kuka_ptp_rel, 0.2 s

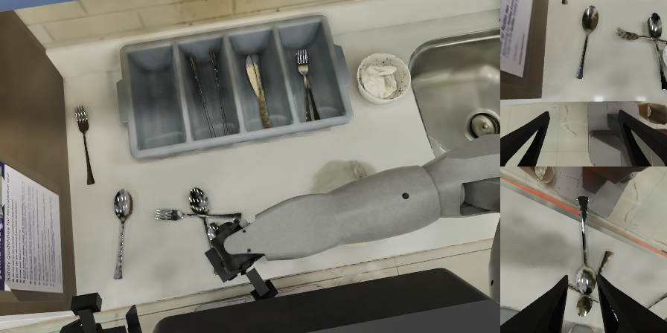R joints -52 -30 97 122 44 19 87, 262 44 84, 2 0 -100, -43 91 -1, 39. L joints -59 -8 20 -145 -10 48 28, 186 303 110, 57 -1 -82, 1 -100 1, 89. Camera 177 33 991, 29 -5 -96, -16 -99 0

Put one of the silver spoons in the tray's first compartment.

R: PTP_REL {A1 0.37, A2 0.16, A3 0.39, A4 -0.85, A5 1.08, A6 0.78, A7 -1.23}
R: GRIP(28.8)
